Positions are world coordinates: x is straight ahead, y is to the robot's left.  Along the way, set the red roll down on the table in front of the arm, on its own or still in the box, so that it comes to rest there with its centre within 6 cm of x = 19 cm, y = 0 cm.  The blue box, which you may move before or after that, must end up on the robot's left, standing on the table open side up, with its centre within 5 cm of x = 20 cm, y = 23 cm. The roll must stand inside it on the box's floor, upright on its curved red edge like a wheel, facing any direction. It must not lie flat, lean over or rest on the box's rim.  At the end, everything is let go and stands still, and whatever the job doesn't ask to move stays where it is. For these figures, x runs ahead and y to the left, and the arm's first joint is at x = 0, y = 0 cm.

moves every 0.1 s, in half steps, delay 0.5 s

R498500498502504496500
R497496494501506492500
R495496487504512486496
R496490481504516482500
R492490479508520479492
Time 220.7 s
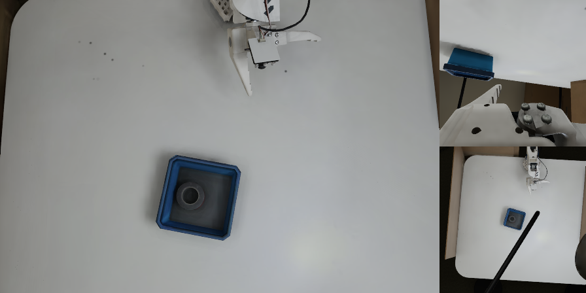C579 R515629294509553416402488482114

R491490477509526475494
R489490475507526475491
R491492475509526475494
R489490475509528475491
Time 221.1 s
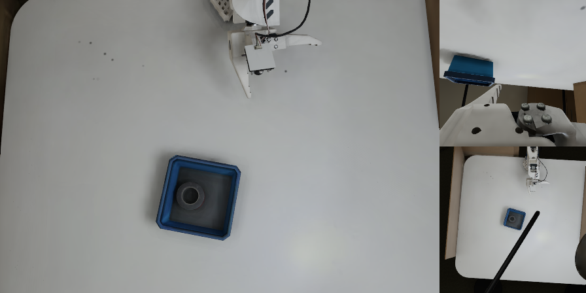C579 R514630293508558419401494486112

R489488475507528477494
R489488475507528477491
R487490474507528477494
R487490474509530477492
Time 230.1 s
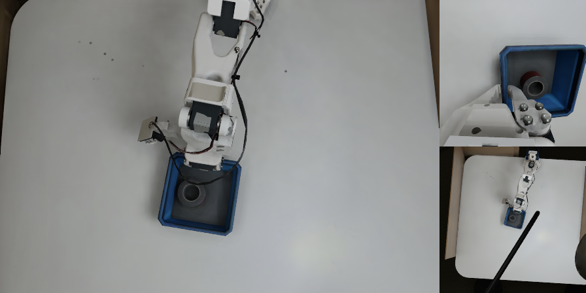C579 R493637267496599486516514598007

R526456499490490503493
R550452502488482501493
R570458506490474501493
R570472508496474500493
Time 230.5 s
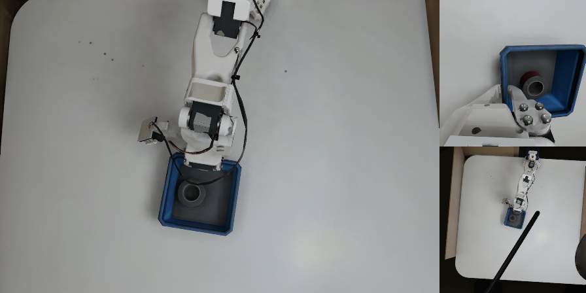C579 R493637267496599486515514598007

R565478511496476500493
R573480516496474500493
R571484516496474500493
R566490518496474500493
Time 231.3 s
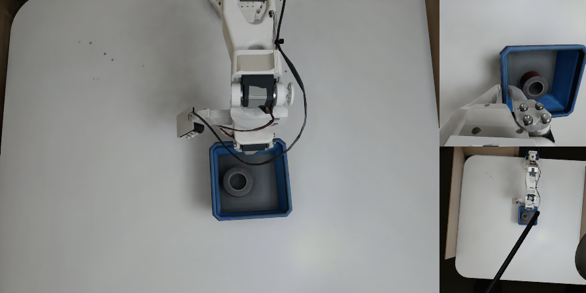C579 R511629272500599486492514599007

R557492529496474498493
R553494530496476498493
R556494539494474497493
R550492534494476497493
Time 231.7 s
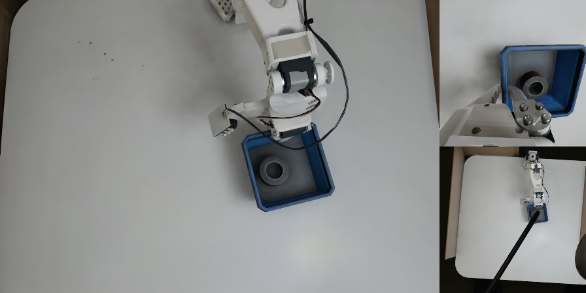C579 R522629277503599486475514596007

R546494537496478498493
R551498546498472498493
R544498537496476498493
R540502537496478498493
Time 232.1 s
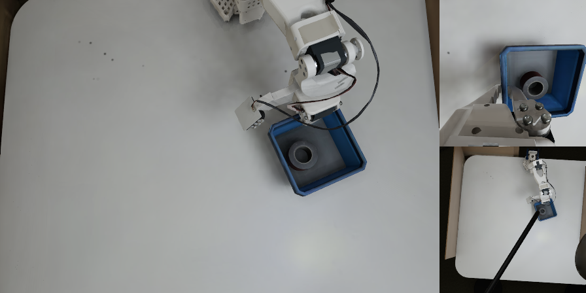C579 R532629284505599488458513590007

R547506544496474496493
R540504537498478498493
R531506528498482498493
R531510528498482498493
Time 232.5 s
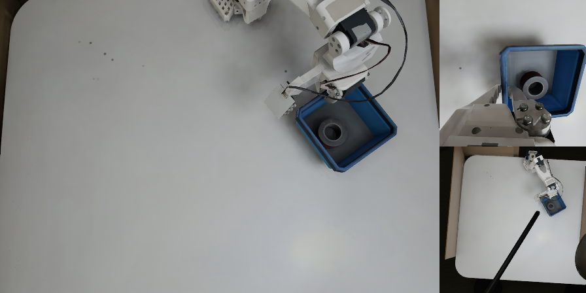C579 R540630292507599490442512581007

R533512530498482498493
R526510523500486498493
R520504516500492498493
R515508512500496498493
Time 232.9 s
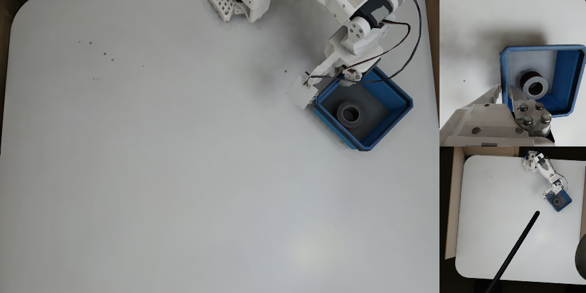C579 R547632299508599491431512571007

R511512507500496498493
R509512509
R509512509500496500493
R511512507
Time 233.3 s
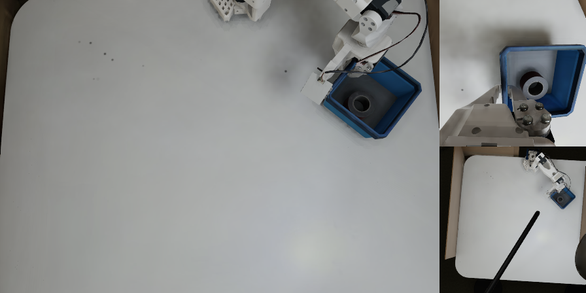C579 R551634303508599492424511563007

R511512507500496500493
R509508507
R507504507
R505502507
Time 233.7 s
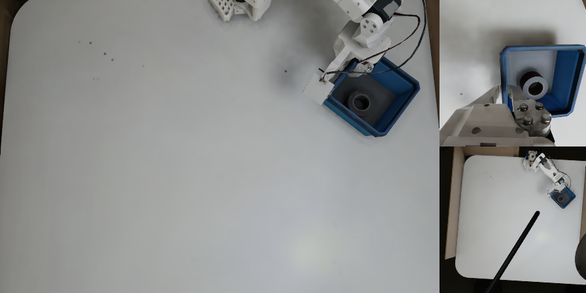C579 R552636304508599493422510562007

R505502507
R505502507
R504500504
R504502502
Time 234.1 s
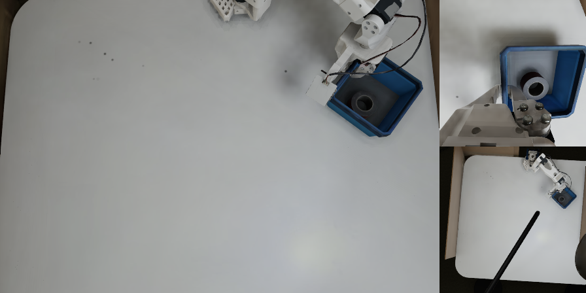C579 R553637304509599492422512561007

hold
hold
R500500500500500500518
R500500500500500500518
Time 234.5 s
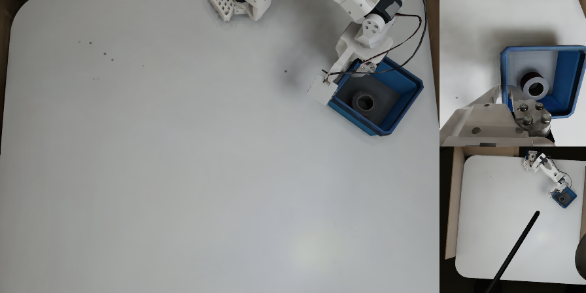C579 R553637305509599492421512561007

R500500500500500500515
hold
hold
hold
hold
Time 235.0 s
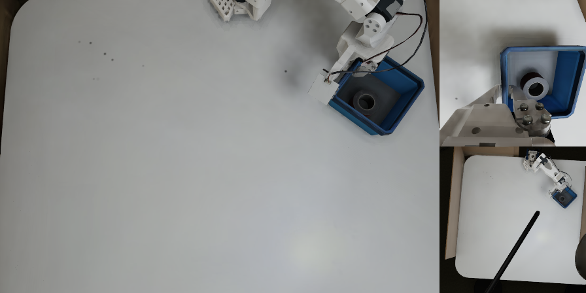C579 R554637305510599492421512560014

R496498504
R493496505
R494476497
R497452488498496498500
R503462476491482495508
R510482469485468492508
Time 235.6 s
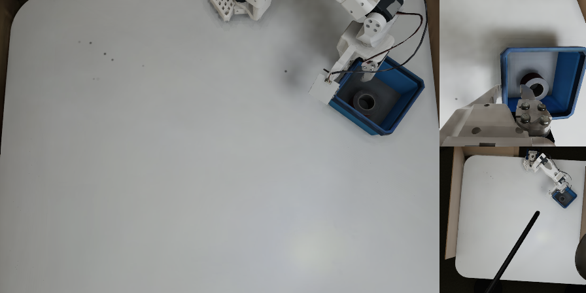C579 R554638305509599492421512560023

R506496466486470496512
R506496468486476496508
R503498474490482497505
R502496484494490497500
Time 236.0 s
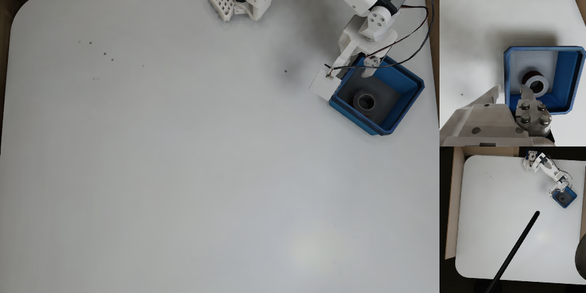C579 R553634306509599493419511557024

R500496484494490497508
R500496480490486497507
R502496478490484497505
R502498478490484499500
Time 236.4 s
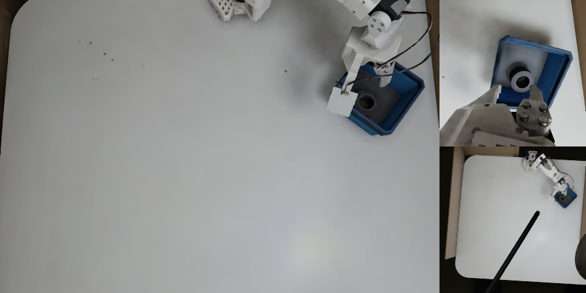C579 R555632301514598488409518538036

R500498482494490499500
R497498490
R497496492
R495496493
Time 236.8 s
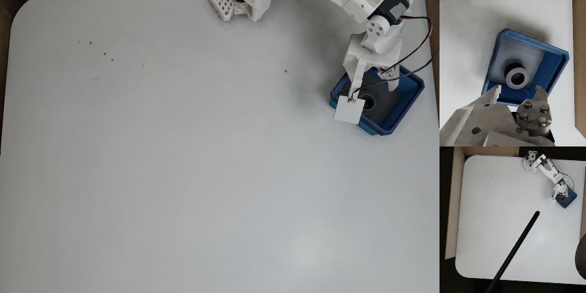C579 R556632299517597485406520528043

R495498493
R495498493
R496498498
hold
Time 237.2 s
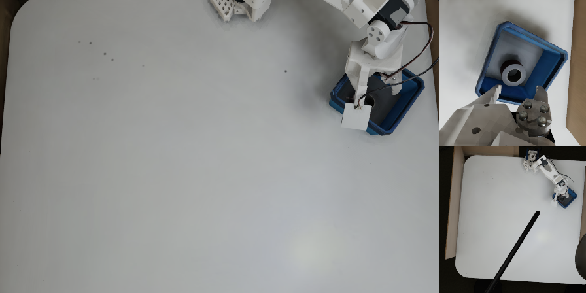C579 R557632297518597483405522522044

hold
hold
R500500498506500505507
R500502498513500512507
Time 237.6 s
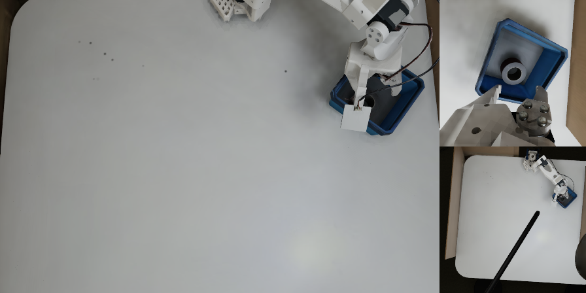C579 R556632296518597482405522522044

R500510500515500514507
R500514500511500511500
R498512502509500509500
R498512502509500509500
R498514500509500509500
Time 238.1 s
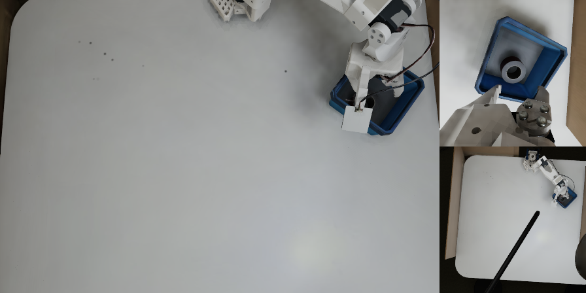C579 R556632296516597484404519522047

R498514500507500507500
R498512500506500505500
R498514502507500507500
R498514502507500507500
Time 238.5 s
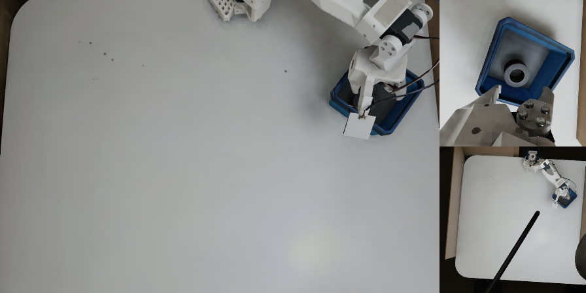C579 R556634296509599491403510523052

R500514502
R500514502
R498514502
R498516502
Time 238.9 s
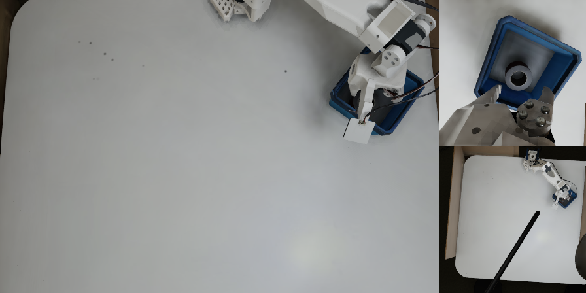C579 R556637296504600496403505524052

R498516502
R500514500
R498516502
R498520502
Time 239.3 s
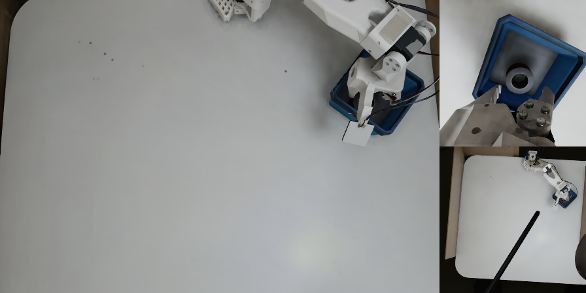C579 R556639296502600498403503524052

R498518502
R498516502
R498518504
R498516504
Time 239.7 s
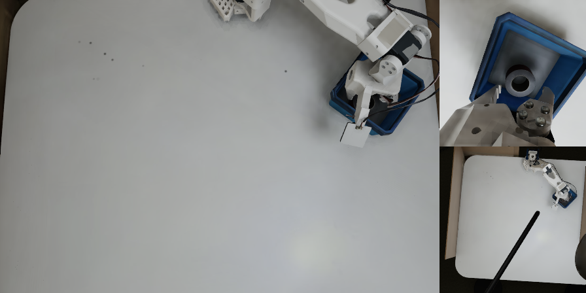C579 R556641296502600497403503524052

R498516502
R498518502
R498514504
R498514504
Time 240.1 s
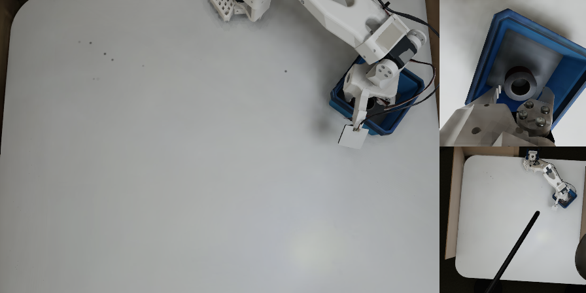C579 R557644295503600497403503524052

R498516502
R498514504
R498514504
R498518502
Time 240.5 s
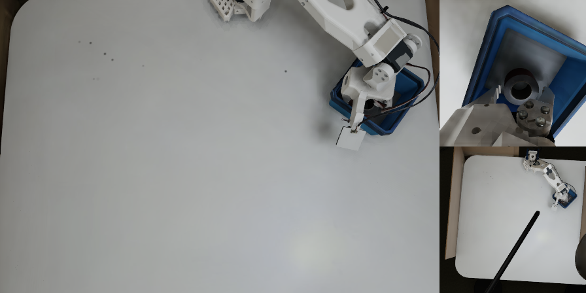C579 R556646295502600497403503524052

R498516504
R500500500500500500500
R500500500
hold
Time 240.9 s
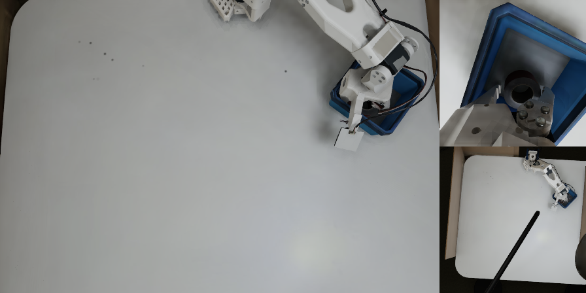C579 R557648295502600497403503524052

R498506502
R498496504
R497488506
R498490504504500502477
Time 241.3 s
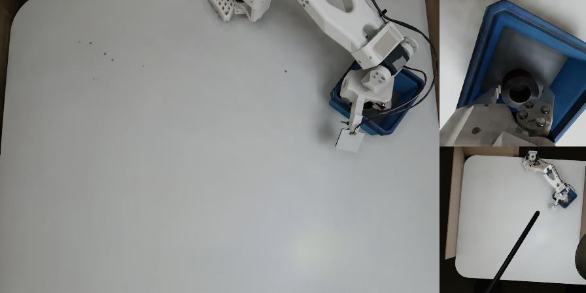C579 R557648295504600496403505524052

R500494502502500502477
R502496500500500500484
R502496500498500500485
R502496500500500500485
R502498500500500500485
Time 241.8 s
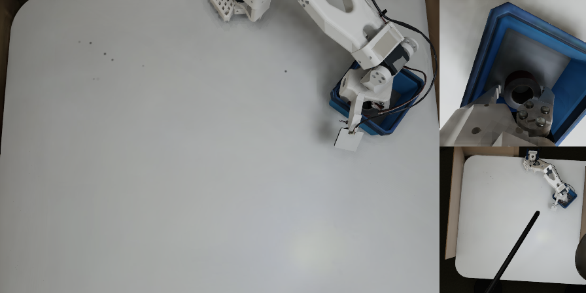C579 R556647296502600498403502524049

hold
hold
hold
hold
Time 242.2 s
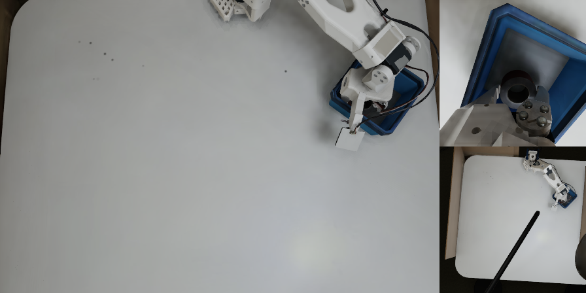C579 R556647295502600498403502524045

R500476502498500498490
R500454502496500496490
R504430498493498491490
R504420498491498491490
R484432482491494493490
R461452467492488497490
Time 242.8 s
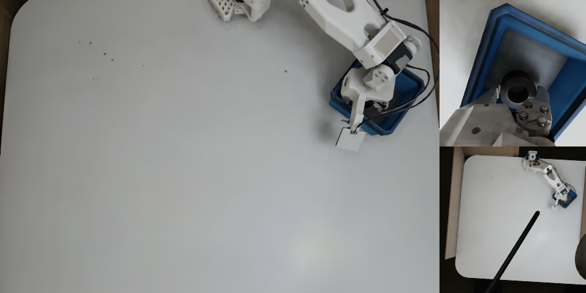C579 R556646296501600498403502524045

R465474472496494500490
R461486473496492500490
R445494470498486504490
R439496467500490504490
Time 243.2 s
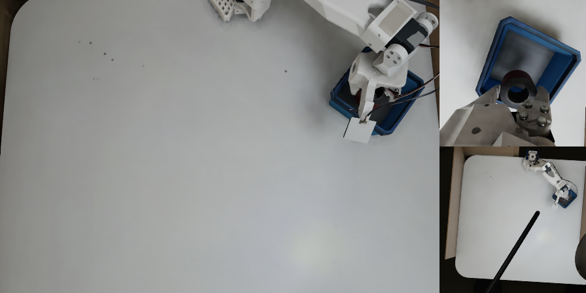C579 R556634296505600495403506522045

R438500475501488506490
R432500478501486506490
R436498481500490504490
R435500487502488504490
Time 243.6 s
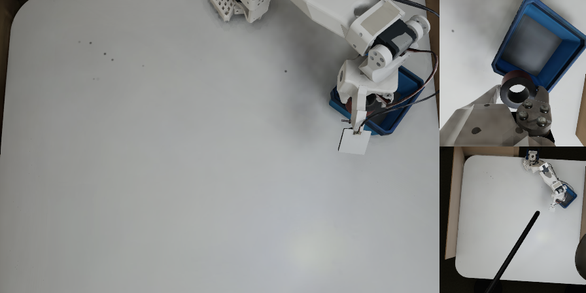C579 R548629290506600492401507513045

R431502488502486504490
R435502489502490504490
R438516495502494502490
R438530499502498502490
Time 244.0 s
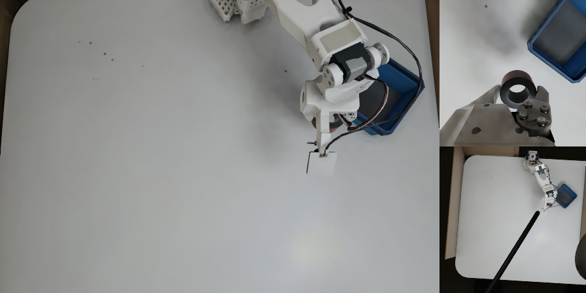C579 R535629284503600493400503504045

R443532502
R461538504500504502490
R473542503500508500490
R479540506502508500490
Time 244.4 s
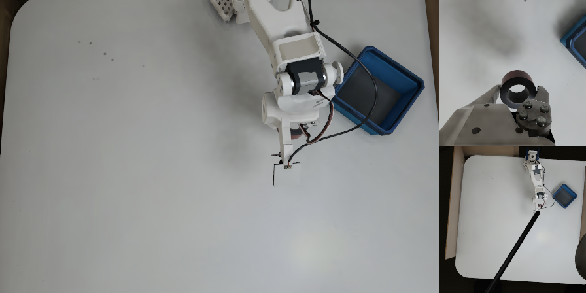C579 R522629282501600495400500494045

R482532502500506500490
R486526502502506500490
R492522503
R496520504
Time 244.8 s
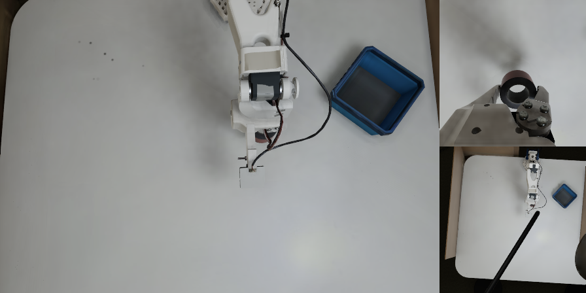C579 R513637282500600496400499496045

R496518502
R496518502
R496518502
R496518504
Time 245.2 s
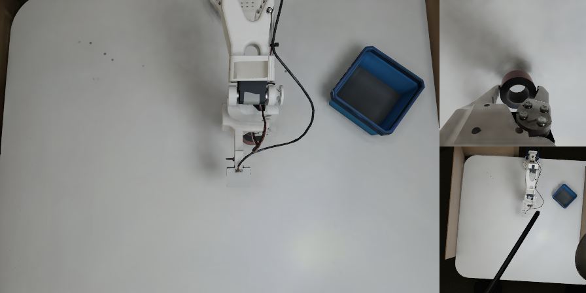C579 R510642282499600496400499500045

R496514502
R498508502
R498504500
hold
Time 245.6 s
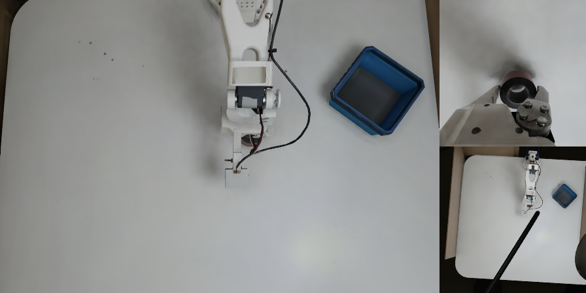C579 R510645282499600496400499500045

hold
R498502500500502500514
R498502502500502500511
R498500502500500500509
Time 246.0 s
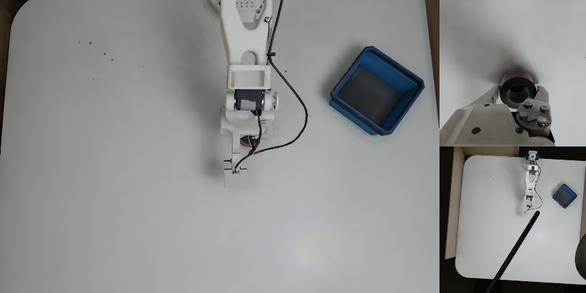C579 R509647282499600497400499500045

hold
hold
hold
hold
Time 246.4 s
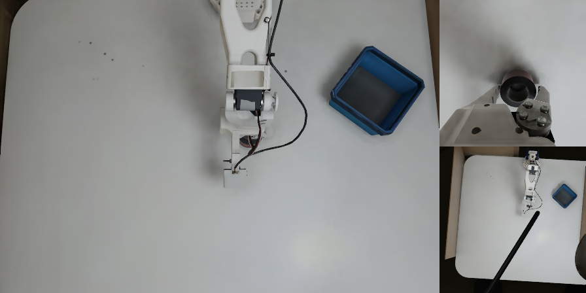C579 R509647282499600497400499501050

R498498500500502500500
R494494499500504500500
R496470500
R500448500
R501450494484500500500
R501462492472498501500
R500482498468500500500
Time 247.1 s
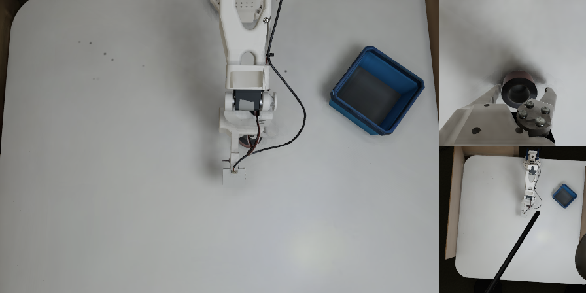C579 R509647283499600497400499501055

R500494498464500502500
R500500500466500500500
R500500500466500500500
R498500500464500500505
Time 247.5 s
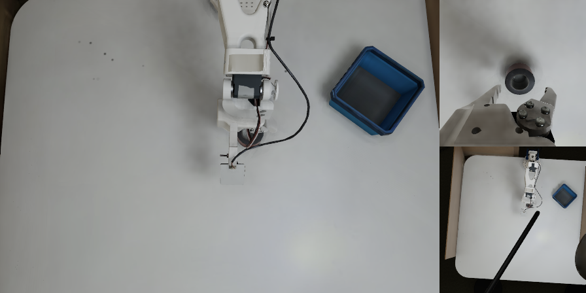C579 R508639282499600491400499502055

R498498500464502500505
R498498500464502500500
R498498500464502500500
R498500500464502500500
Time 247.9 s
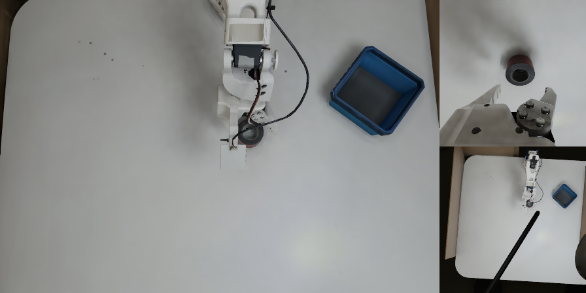C579 R508638281498594465400499502055

R500500500464500500500
R498498502466500500500
R498498502466502500500
R498498500464502500505
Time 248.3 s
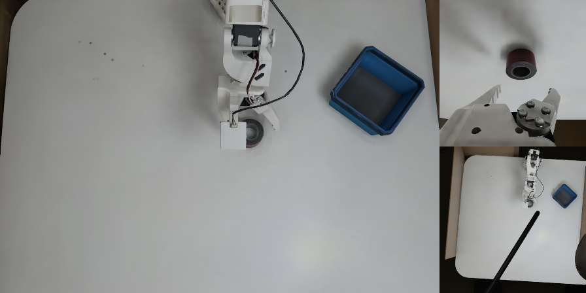C579 R508638280498581441400499502060

R498502502466500500505
R498506502468502500500
R498504502468502498500
R500506504484500498500
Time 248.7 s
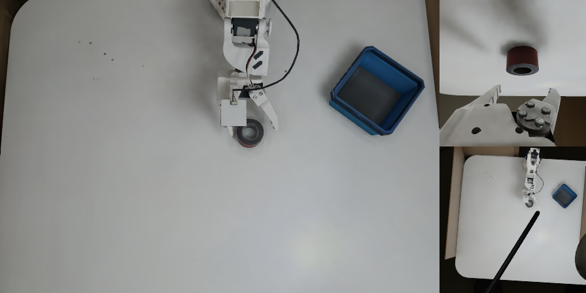C579 R508637280497561421400498503060

R500506504
hold
hold
hold
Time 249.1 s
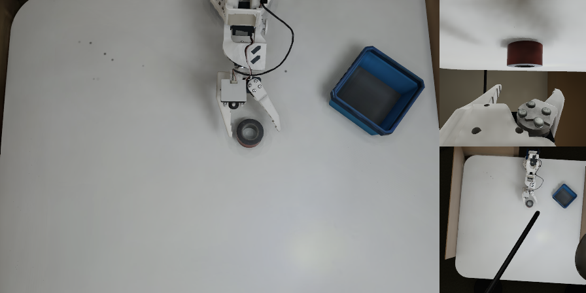C579 R507636279496535406400498503064

R500518500
R500532502
R498526500
R498518496
R498518496
R500518498
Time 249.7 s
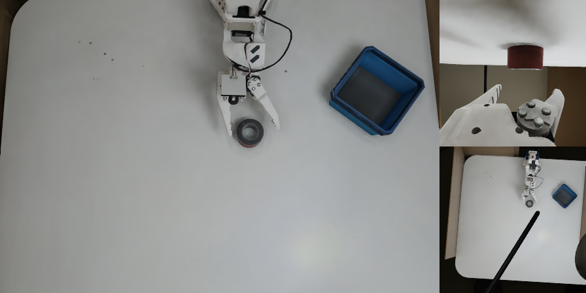C579 R507637280496532405400498503064

R500514496
R500508496
R504504496496498498490
R511504495496496498490
